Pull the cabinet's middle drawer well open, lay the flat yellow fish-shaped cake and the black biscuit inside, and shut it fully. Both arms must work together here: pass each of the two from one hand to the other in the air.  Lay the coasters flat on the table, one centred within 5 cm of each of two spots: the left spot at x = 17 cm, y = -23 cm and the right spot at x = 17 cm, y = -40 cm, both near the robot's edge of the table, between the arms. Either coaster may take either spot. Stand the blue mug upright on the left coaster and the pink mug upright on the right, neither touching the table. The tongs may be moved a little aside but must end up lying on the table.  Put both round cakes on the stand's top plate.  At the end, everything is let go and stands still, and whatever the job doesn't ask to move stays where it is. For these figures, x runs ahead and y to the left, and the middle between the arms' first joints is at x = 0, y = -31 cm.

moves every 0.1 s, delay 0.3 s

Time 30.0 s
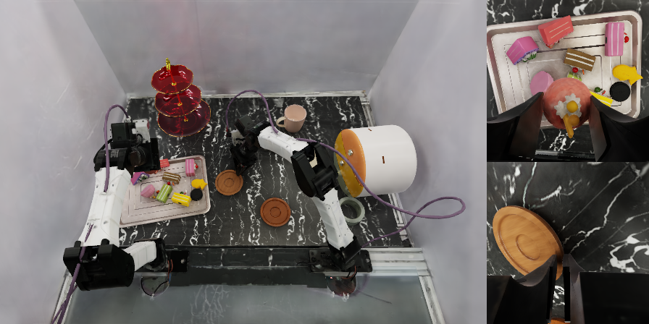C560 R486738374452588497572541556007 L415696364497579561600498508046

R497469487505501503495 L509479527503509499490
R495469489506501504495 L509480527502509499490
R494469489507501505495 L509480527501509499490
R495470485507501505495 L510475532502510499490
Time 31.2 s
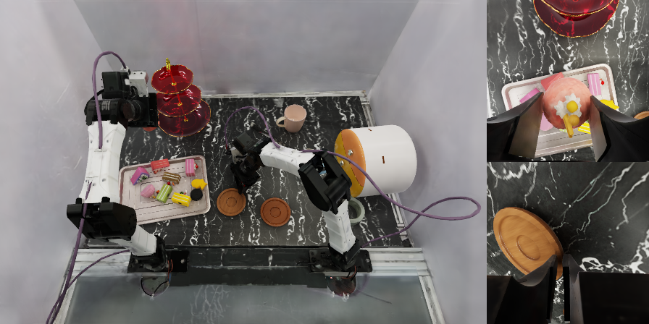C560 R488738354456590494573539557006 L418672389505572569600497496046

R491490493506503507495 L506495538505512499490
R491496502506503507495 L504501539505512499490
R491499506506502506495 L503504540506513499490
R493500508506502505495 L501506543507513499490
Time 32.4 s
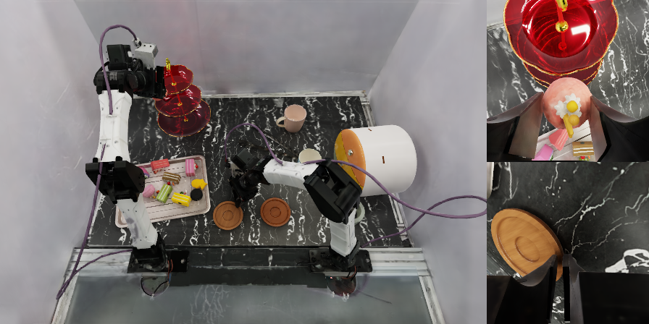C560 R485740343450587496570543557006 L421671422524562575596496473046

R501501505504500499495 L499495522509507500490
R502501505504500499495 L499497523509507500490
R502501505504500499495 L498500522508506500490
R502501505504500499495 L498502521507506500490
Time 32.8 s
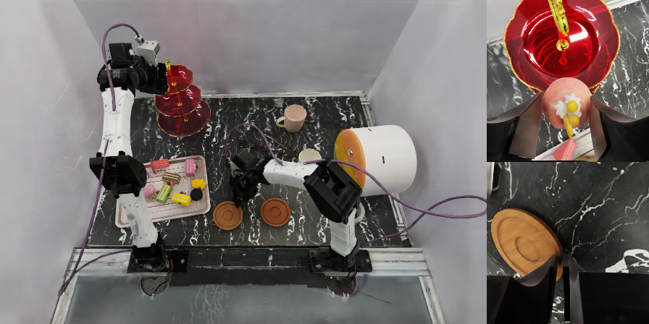C560 R485740343450586496570543556006 L422671427528558577595497469046

R501501505504500499495 L497500521507506500490
R502501505504500499495 L497499521507506500490
R502501505504500499495 L497499518507506500490
R501501505504500499495 L497500513506505500490
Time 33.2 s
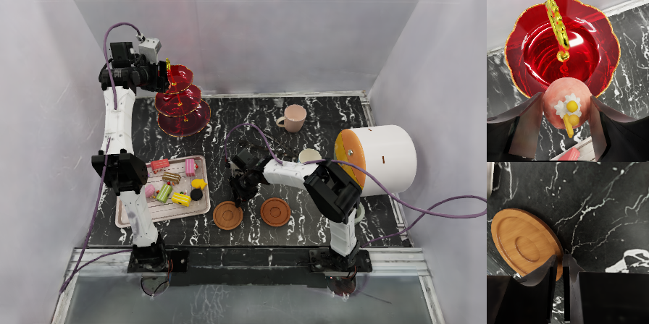C560 R485740343450586496570543556006 L422672431529556577594497466046

R502501505504500499495 L497500510505504500490
R501501505504500499495 L497500510505504500490
R502501505504500499495 L497501509504504500490
R502501505504500499495 L496501508504504500490
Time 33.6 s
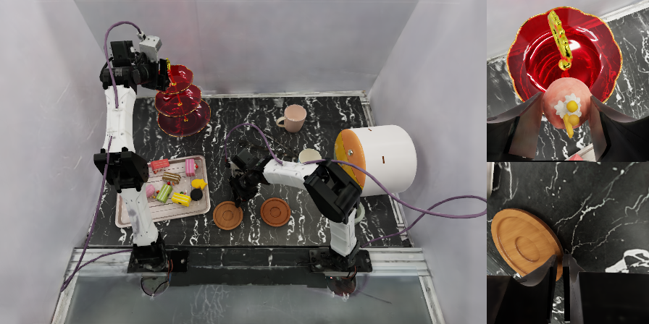C560 R485740343450586496570543556006 L422672433531554578594498465046

R501501505504500499495 L496502508503503501490
R501501505504500499495 L498504506
R502501505504500499495 L500506504
R502501505504500499495 L502505502
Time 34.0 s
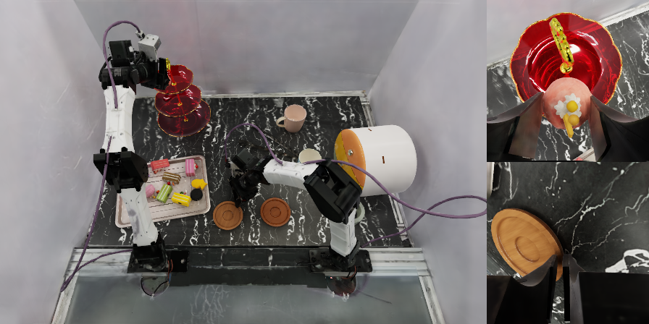C560 R485740343450586496570543556006 L422670434532551580593499463046

R502501505504500499495 L501502500
R502501505504500499495
R502501505504500499495
R502501505504500499495
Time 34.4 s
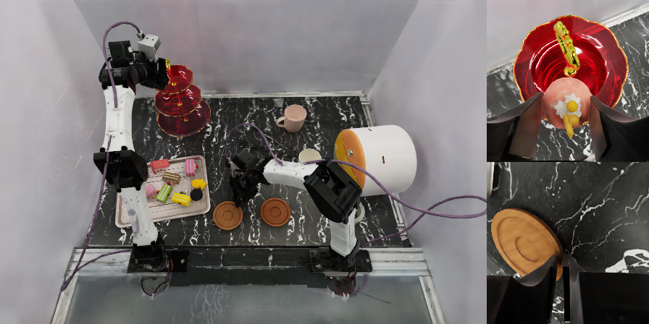C560 R485740343450586496570543556006 L421672435533551579592500462046

R502501505504500499495
R502501505504500499495
R502501505504500499495
R502501505504500499495
R502501505504500499495
R502501505504500499495
R502501505504500499525
R501501506504500499525
R501500506504500499522
R505503507504501497500
R505499506504501497500
R506494506504501497500
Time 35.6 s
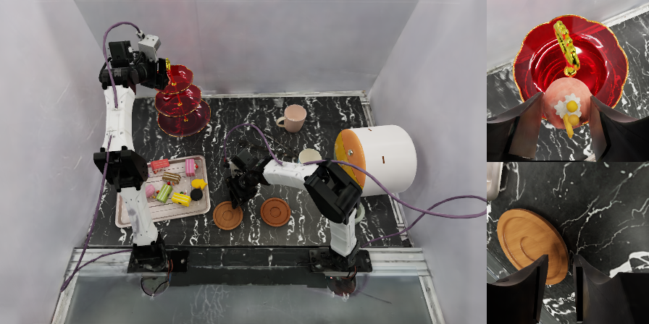C560 R484739342448585496569545557028 L421672435533551579592500462046

R509480508504501496500
R512466509505502496500
R526450515506504495500
R537435521508505496500
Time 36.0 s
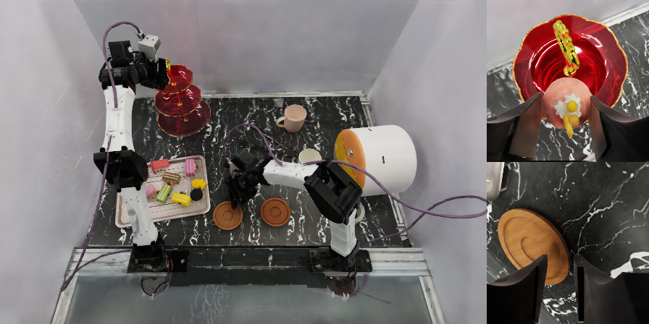C560 R484739342448585496569544557029 L421672435533552579592499462046

R527437521508504500500
R528433521509504501500
R531437517507503499500
R533442514506503498500
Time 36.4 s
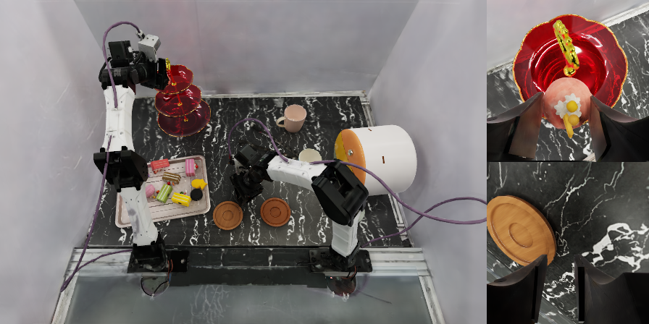C560 R493731346456590502576536554030 L421672435533552579592499462046

R533443516507503499500
R530448514507502499500
R529453511507502499500
R530457513507502499500
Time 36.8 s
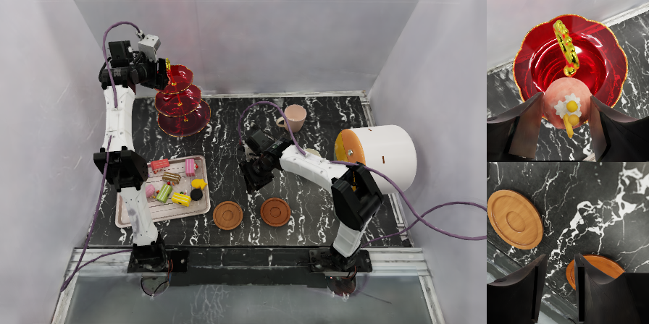C560 R502720352459591509580531552030 L421672435533552579592500462046

R531458514508503499500
R532459515509504499500
R531461517510504499500
R532464517510504499500
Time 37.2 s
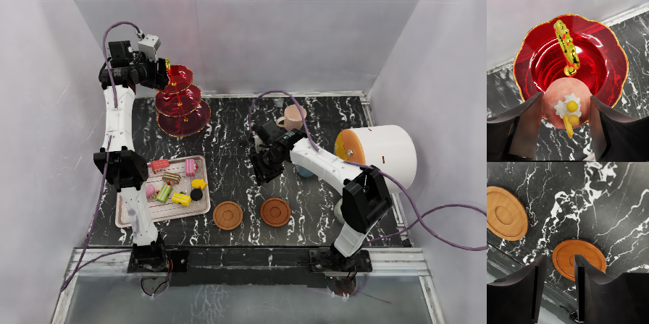C560 R509715355463592512583526550030 L421672435533552579592500462046

R532467518511504499500
R532471519511505498500
R532473519512505498500
R533476519512505497500
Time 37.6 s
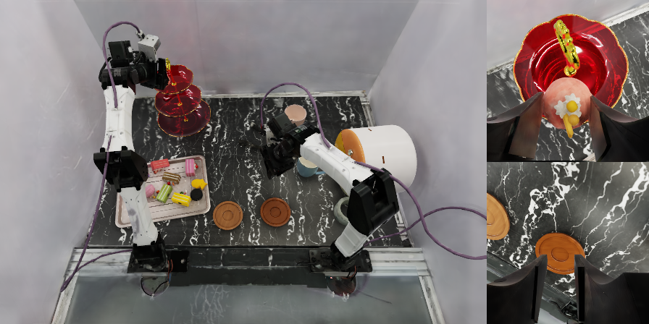C560 R519712360469593518586520546030 L421672435533552579592500462046

R534479519511505497500
R524481513509503498500
R522483511509502499500
R519484509509502499500
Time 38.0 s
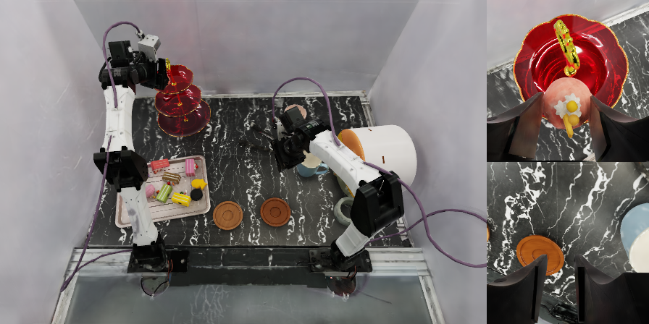C560 R530709366475593527591512541030 L421672435533552579592500462046

R521484510509503499500
R516482509509502500500
R513481508508501500500
R511481507508501500500
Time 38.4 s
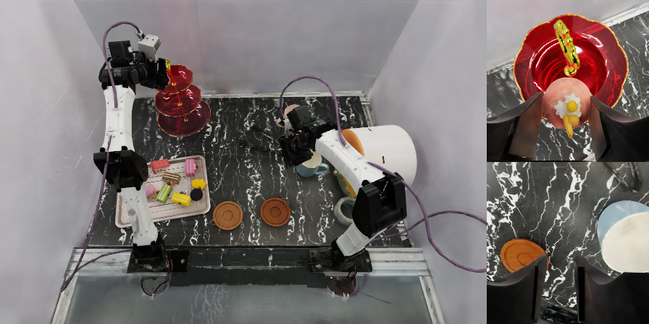C560 R536710369480593531592507538030 L421672435533552579592500462046

R512481506508501501500
R512481506508502501500
R512481505507501501500
R511480506507501500500
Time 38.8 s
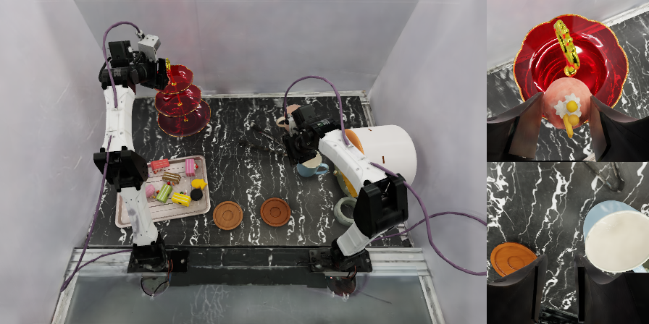C560 R539710371482593534593505536030 L421672435533552579592500462046

R510481505507501500500
R508481504507501501500
R505481503507500502500
R504481502506500502500
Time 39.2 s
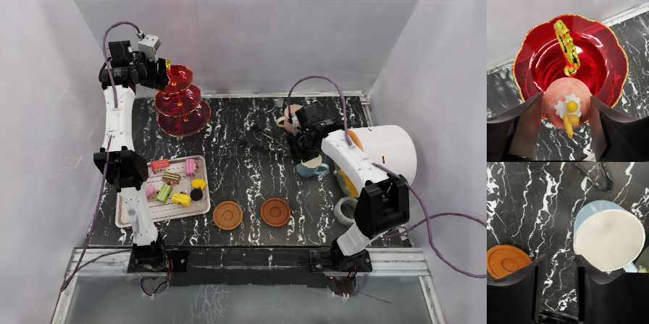C560 R542710372485592536594502534030 L421672435533552579592500462046

R503481502506500502500
R502481502506500502500
R502481502506500502500
R502482502505500502500
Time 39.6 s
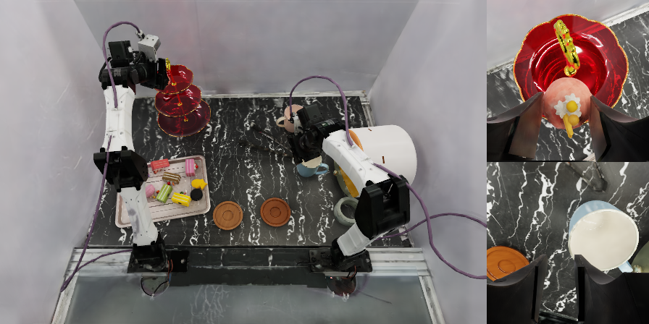C560 R543710372485592536594502534030 L421672435533552579592500462046

R501487502504500501500
R500494502
R498497502
R498498501
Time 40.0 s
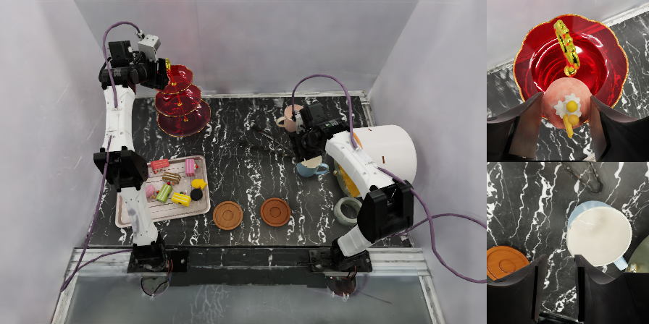C560 R544706372484590541594501534030 L421672435533552579592500462046

R498498502
R498498501
R498498501
hold
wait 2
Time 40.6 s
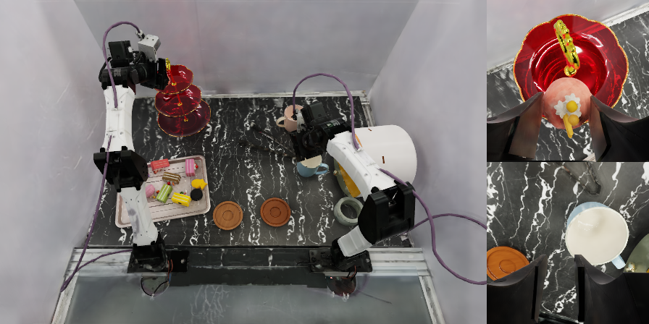C560 R544705373484589542594501534030 L421672435533552579592500462046

hold
R501505502 L502503501499500500490
R501509504 L503506502498499500490
R501519507 L505513504496498501490
R500527510 L506519505494497502490
R501531509 L508520504493497502490
R502536505497499500500 L507519502493498501490
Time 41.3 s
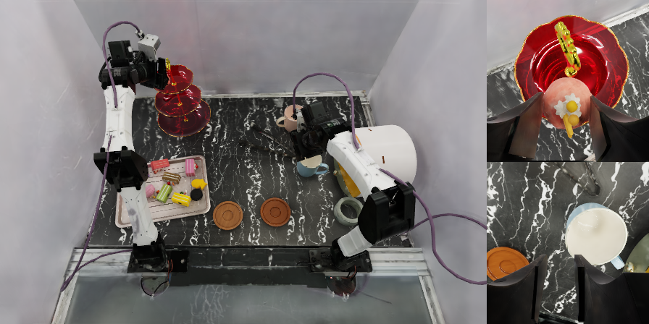C560 R544705373484589542594501534030 L421672436532551580593500463046

R503534502497499500500 L505516499494498501490
R502530501 L502512498495498501490
R501528500 L502510498496499501490
R501525499 L503510499496499500490
